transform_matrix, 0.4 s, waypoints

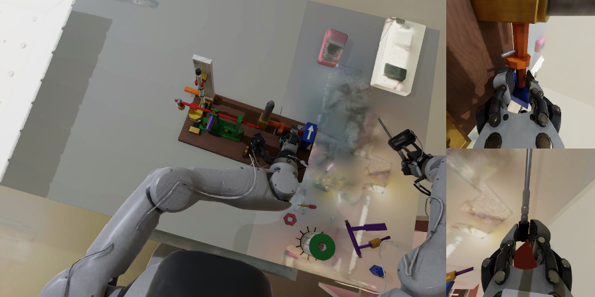R 560 -539 54, 31 0 -95, 69 -69 23, 21. L 558 -148 76, 87 -6 -48, 48 -4 88, 19. Camera 242 4 1031, 21 6 -98, 26 -97 0
right matrix: 0.654 0.692 0.306 0.560 0.727 -0.686 -0.004 -0.539 0.207 0.225 -0.952 0.054; gripper: 0.021
left matrix: 0.073 0.483 0.873 0.558 0.997 -0.037 -0.063 -0.148 0.002 0.875 -0.484 0.076; gripper: 0.019

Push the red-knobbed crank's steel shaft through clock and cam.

right matrix: 0.249 0.911 0.328 0.549 0.943 -0.305 0.132 -0.467 0.220 0.277 -0.935 0.082; gripper: 0.000
left matrix: 0.071 0.483 0.873 0.558 0.997 -0.036 -0.062 -0.148 0.001 0.875 -0.484 0.076; gripper: 0.000
